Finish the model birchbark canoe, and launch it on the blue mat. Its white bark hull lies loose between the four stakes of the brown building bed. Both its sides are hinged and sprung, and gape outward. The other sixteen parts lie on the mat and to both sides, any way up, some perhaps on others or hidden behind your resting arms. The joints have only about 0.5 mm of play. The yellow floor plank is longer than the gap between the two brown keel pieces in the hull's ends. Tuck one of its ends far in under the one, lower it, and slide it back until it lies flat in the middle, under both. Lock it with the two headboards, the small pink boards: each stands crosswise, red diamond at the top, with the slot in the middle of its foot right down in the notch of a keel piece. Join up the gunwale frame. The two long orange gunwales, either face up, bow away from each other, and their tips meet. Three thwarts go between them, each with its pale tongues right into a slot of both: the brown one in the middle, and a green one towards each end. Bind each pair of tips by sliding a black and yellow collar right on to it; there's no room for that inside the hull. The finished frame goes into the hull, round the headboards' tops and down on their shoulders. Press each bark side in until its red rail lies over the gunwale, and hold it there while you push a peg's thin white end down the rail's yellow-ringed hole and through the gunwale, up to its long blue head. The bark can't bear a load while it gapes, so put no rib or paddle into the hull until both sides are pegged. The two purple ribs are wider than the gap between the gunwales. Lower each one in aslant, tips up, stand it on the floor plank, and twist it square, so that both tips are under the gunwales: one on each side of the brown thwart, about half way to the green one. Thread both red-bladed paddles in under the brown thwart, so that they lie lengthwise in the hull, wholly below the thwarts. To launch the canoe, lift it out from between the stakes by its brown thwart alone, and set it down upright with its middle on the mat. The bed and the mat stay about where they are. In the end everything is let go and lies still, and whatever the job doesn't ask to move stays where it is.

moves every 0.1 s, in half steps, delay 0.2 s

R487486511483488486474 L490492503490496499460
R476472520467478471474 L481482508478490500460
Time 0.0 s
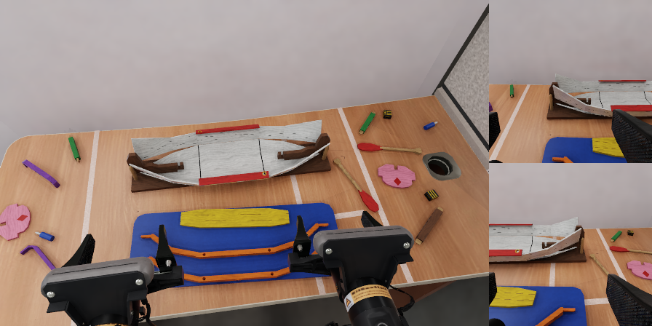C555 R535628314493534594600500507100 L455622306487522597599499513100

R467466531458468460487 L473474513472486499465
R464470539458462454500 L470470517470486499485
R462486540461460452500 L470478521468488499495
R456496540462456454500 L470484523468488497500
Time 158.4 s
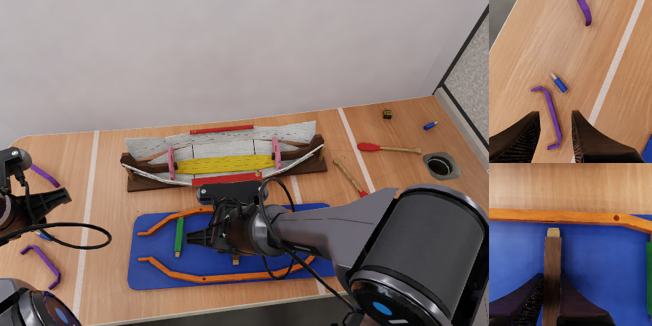C555 R495661319499594534600500505014 L408635313476594525584507554028

R492496503
R494496503
R496498502
hold
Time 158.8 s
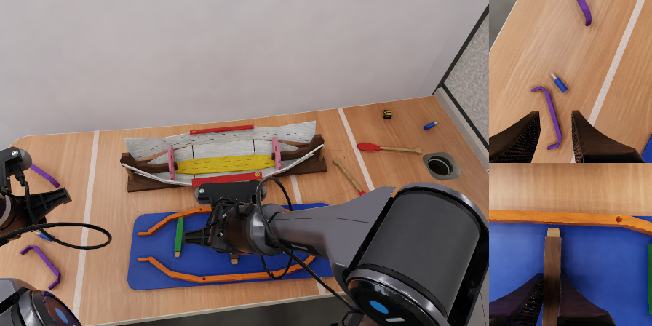C555 R494661319499594534600499505014 L408635313476594525584507554028

hold
hold
hold
R498502500500502502490
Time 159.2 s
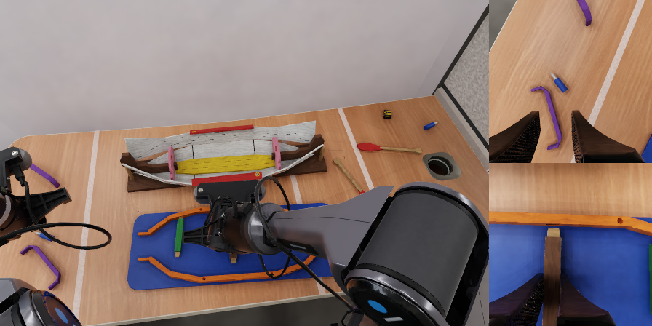C555 R494660319499594534600499504014 L408635313476594525584507554028

R498504502500504504490
R498502504
R497502508
R499502510
R497502514
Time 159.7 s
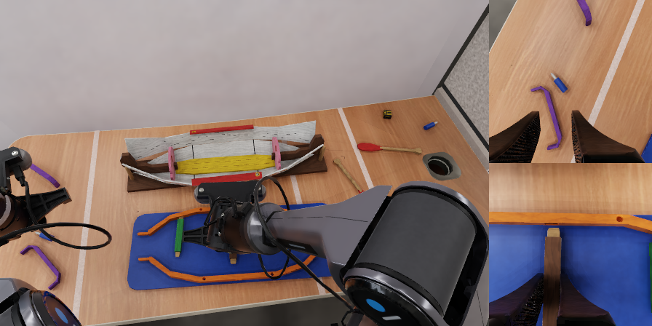C555 R494661319499594534600500503014 L408635313476594525584507554028

R497502510
R497502506
hold
hold
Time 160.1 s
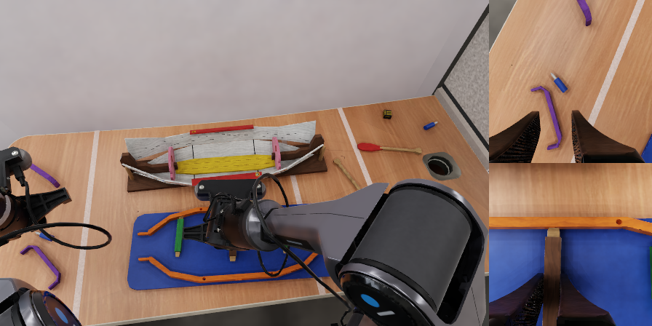C555 R494661320500594534600500502014 L408635313476594525584507554028

hold
hold
hold
hold
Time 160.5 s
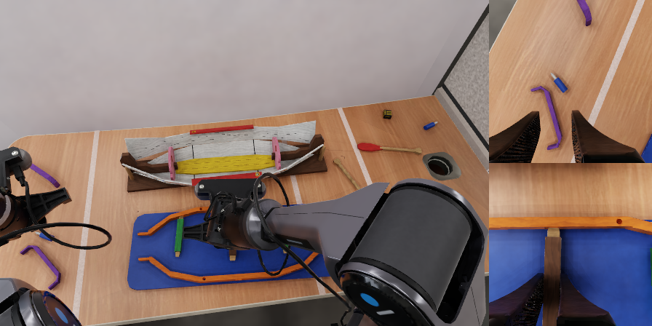C555 R494661321499594534600500502014 L408635313476594525584507554028

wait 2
R500500496
R499500490500498498490
R501500492498494498490
R503502494498492498490
R502502496498494498490
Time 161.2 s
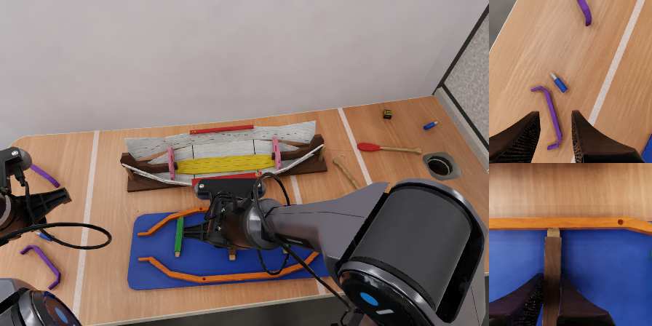C555 R493661321499594534600501502014 L408635313476594525584507554028

R502502500
R500502504
R499502506
R499502506
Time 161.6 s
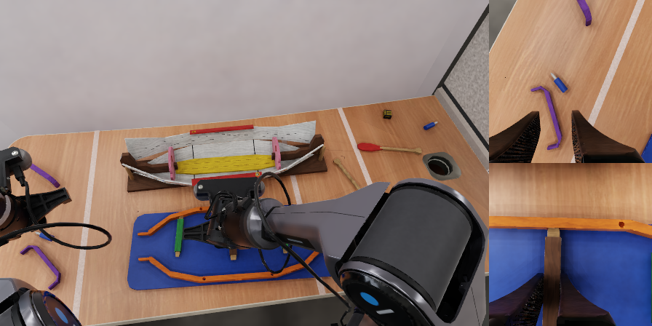C555 R494661321498594534600500506014 L408635313476594525584507554028

hold
hold
hold
hold
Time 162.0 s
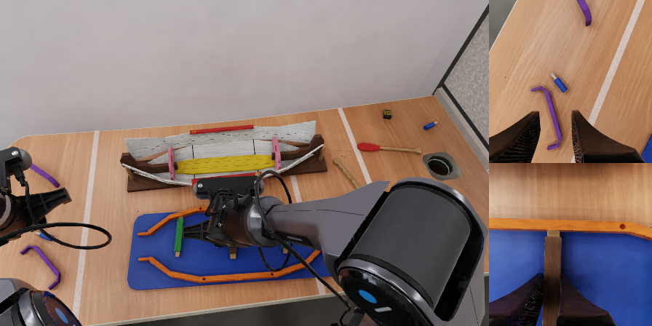C555 R493661322498594534600500506014 L408635313476594525584507554028

R500502500500500498522
R500502500500500498522
R500500500500500500516
R500500500
R500500500
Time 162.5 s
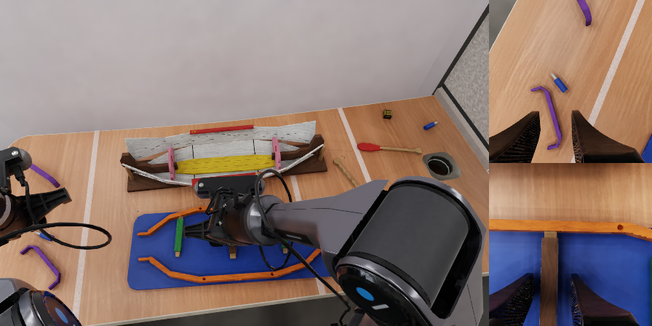C555 R494661322499594533600499506033 L408635313476594525584507554028

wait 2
R498498498
R496494496
R494496495502502500494
R492496495502504500494
R494496495502504500468
R498496498502502500471
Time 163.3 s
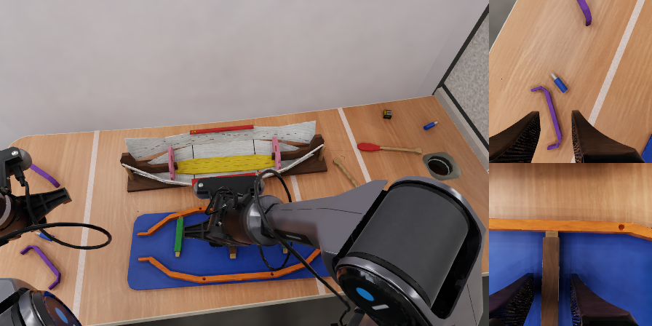C555 R493661322498594533600500505030 L408635313476594525584507554028

R500496500502502500486
R502496500502500498487
R502496500502500498487
R502496500
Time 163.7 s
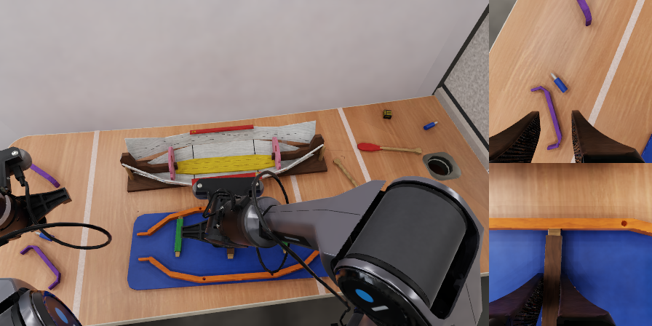C555 R493661321498594534600501504014 L408635313476594525584507554028

R502496500
hold
hold
hold
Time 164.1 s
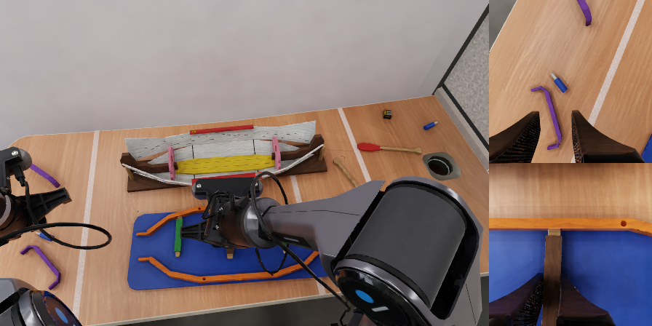C555 R492661321498594534600501504014 L408635313476594525584507554028

hold
R504500500500498500490
R506500503
R506500503
hold
R502500500500498500520
R502498500500498500520
R502498500500498500515
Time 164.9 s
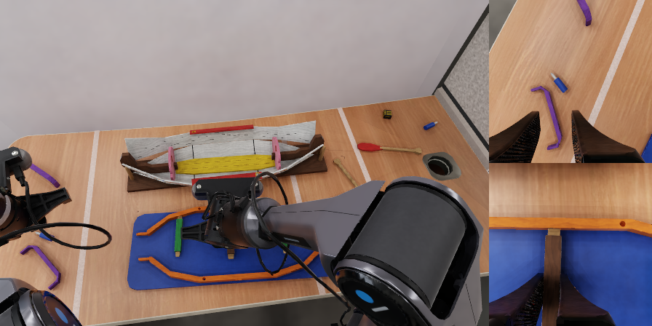C555 R493661321498594534600500505015 L408635313476594525584507554028

R502500500
hold
hold
hold
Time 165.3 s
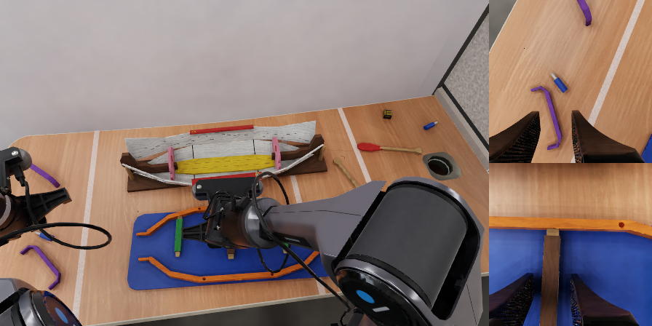C555 R493661321499594534600499506032 L408635313476594525584507554028

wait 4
R500478500
R500456500
R506450501
R514454499
R551464489498504498500
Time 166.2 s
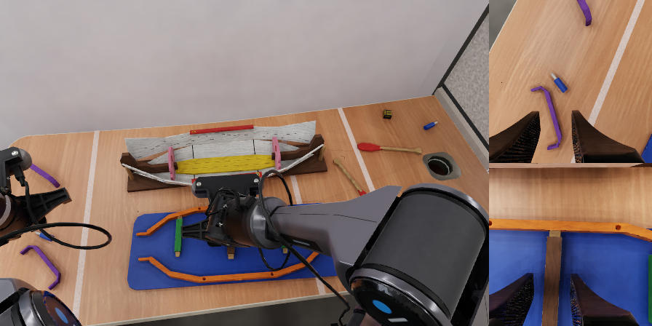C555 R493657321497594534600501507032 L408635313476594525584507554028

R584472480
R613486471498504498515
R626500466498504496515
R601510472498502496507
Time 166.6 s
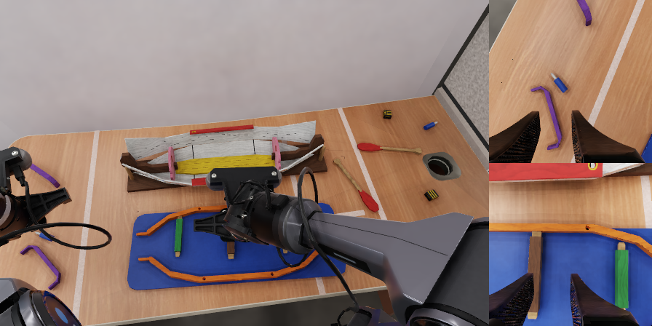C555 R502651320497594535600502505036 L408635313476594525584507554028

R573518477
R533512489
R510506499
hold
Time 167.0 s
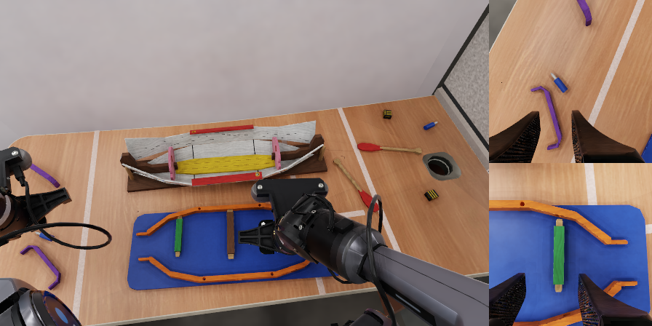C555 R519652315500594533600499502047 L408635313476594525584507554028

R496498504
R496500502
R496500502
R496500502
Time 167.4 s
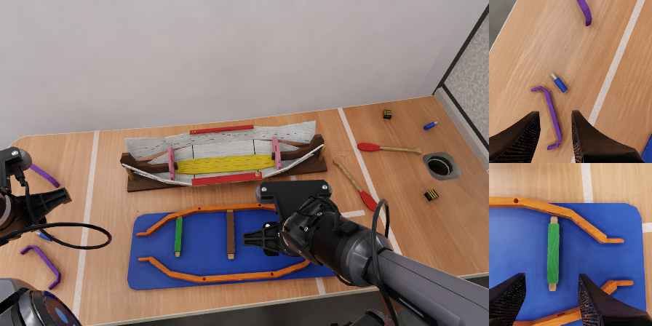C555 R520653315500594533600499503047 L408635313476594525584507554028

hold
hold
hold
R498516522500500500481
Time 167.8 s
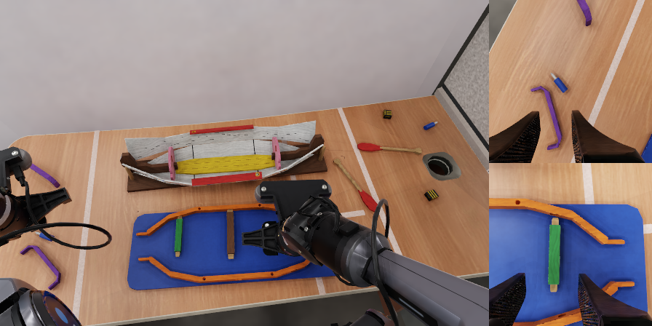C555 R519652315499594534600500503047 L408635313476594525584507554028

R498530544502500500481
R496538544502500500490
R496538536
R498526524
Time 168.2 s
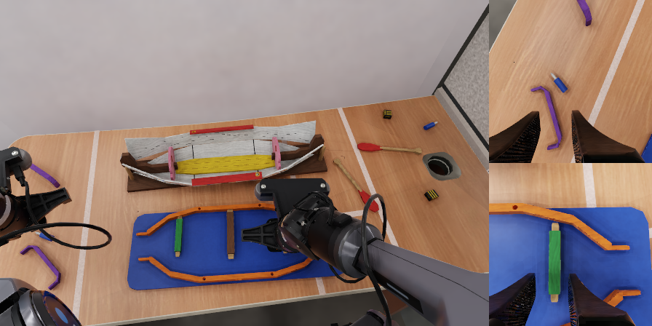C555 R519656318499594534600501502029 L408635313476594525584507554028

R501518514
R501512506
R504510502
R504508498
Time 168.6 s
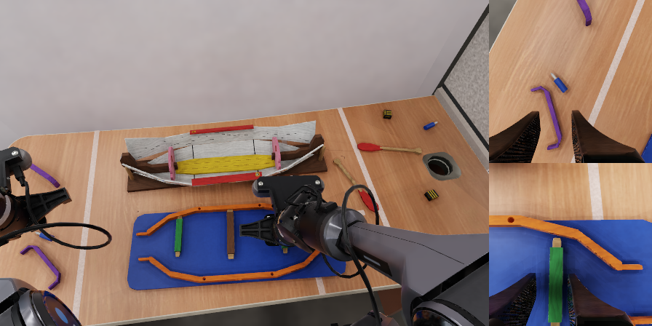C555 R518659322498594535600501503028 L408635313476594525584507554028

R504506498
R504506498
R504506498
R504504498498500498472
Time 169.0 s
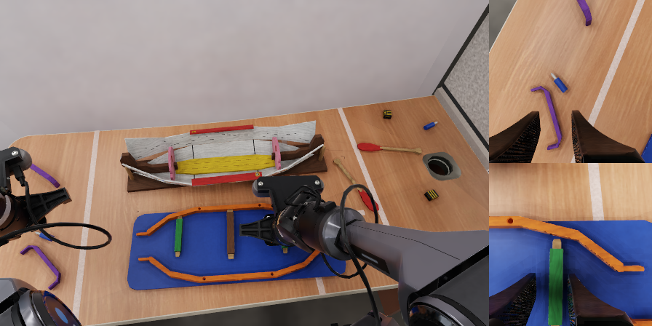C555 R518660322498594535600501503028 L408635313476594525584507554028

R502502498498500500472
R502502500498500500487
R502502500498500500489
R502502498498500500489
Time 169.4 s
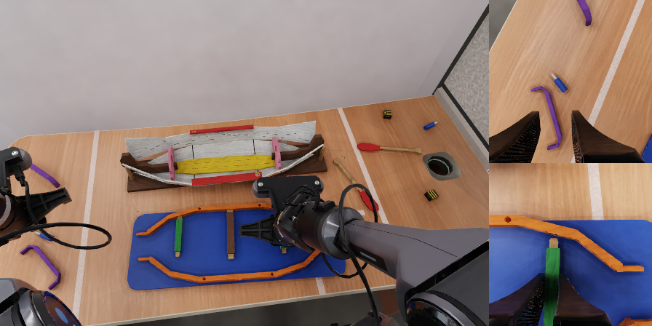C555 R518660322498594535600501503011 L408635313476594525584507554028

R500500498498500500489
hold
hold
hold
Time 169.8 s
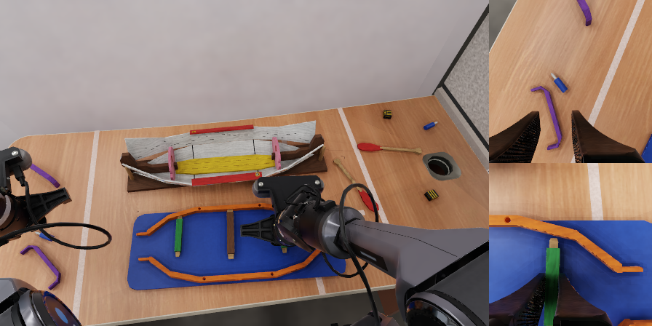C555 R518660322498594535600501503011 L408635313476594525584507554028

hold
R502500502
R502500504
R499498506
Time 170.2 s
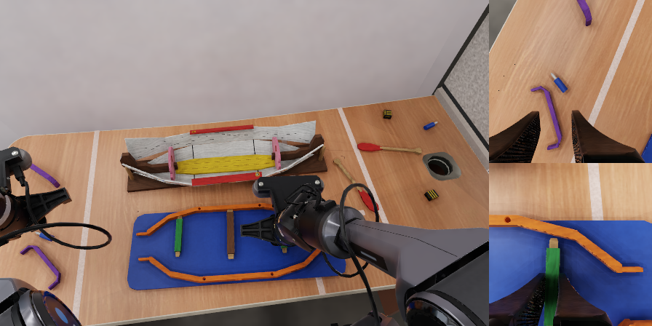C555 R518660322498594535600501504011 L408635313476594525584507554028

R499498508
R501498506
R502498504
hold
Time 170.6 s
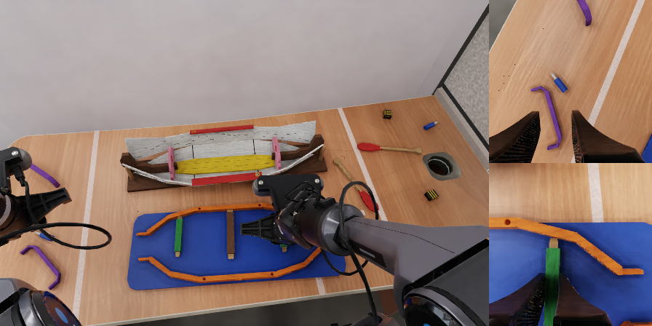C555 R518660323498594534600501504011 L408635313476594525584507554028

hold
R500498504
R499498508
R499498506
